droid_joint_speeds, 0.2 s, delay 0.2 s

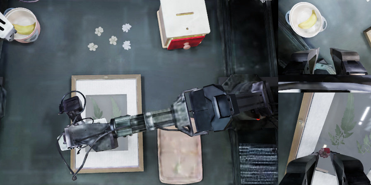R joints 10 45 -36 0 80 79, -107 73 44, -1 -1 -100, 37 -93 0, 21. L joints 49 -18 32 0 75 -7, 187 303 167, 1 -1 -100, -57 -82 0, 24. Camera -79 -55 810, 14 -4 -99, -1 -100 4

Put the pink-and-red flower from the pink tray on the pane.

[0.00, 0.00, 0.00, 0.00, -0.01, 0.00, 0.49, 0.00, 0.00, 0.00, 0.00, 0.00, 0.00, 0.62]
